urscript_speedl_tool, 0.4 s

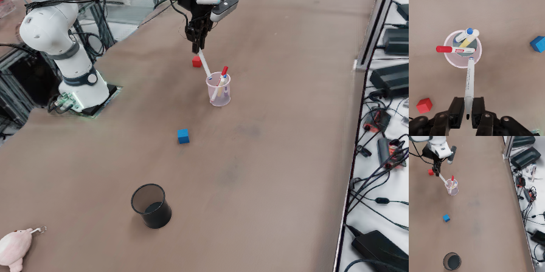R -84 516 863, -21 98 6, -55 -7 -83, 11. Camera 738, -9 74 66, 99 12 0

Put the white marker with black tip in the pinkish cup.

speedl(in_tool([0.060, 0.001, 0.096, 0.00, 0.00, 0.00]), a=5)
rq_move(253)
